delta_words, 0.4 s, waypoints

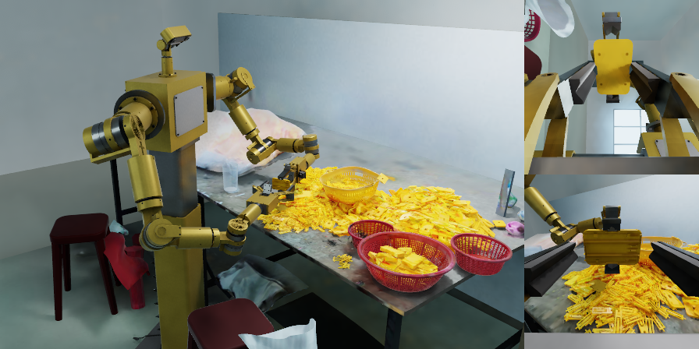R 72 690 1777, 40 -2 92, 92 1 -40, 90. L 73 690 1783, -41 1 -91, 0 -100 -1, 46. Camera 873, 0 34 94, 100 0 0

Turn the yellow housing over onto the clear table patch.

R right 2 away 4 tipnear 1 L down 1 away 1 tipaway 0 close 6
